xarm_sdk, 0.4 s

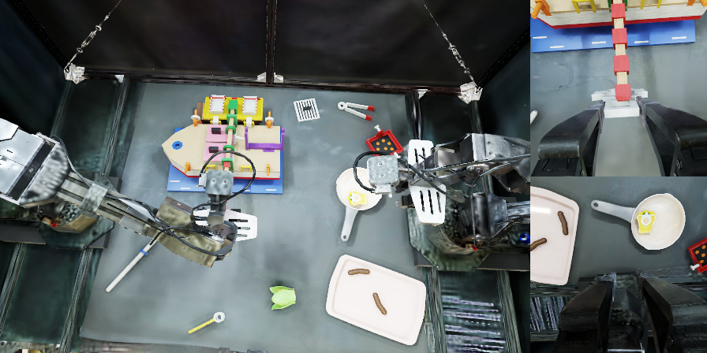R 13 -276 233, 0 16 -99, 100 1 1, 19. L -24 88 141, 49 6 -87, 4 -100 -5, 31. Camera -208 -18 899, 35 2 -94, 6 -100 0
right.set_servo_cartesian([12.9, -275.9, 233.5, 179.6, -9.1, 90.7])
right.set_gripper_position(263)
left.set_servo_cartesian([-23.5, 87.5, 141.3, -177.0, -29.5, 0.6])
left.set_gripper_position(418)

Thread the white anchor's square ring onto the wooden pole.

right.set_gripper_position(281)
left.set_servo_cartesian([-21.7, 86.3, 148.4, -178.0, -29.0, 0.8])
left.set_gripper_position(253)
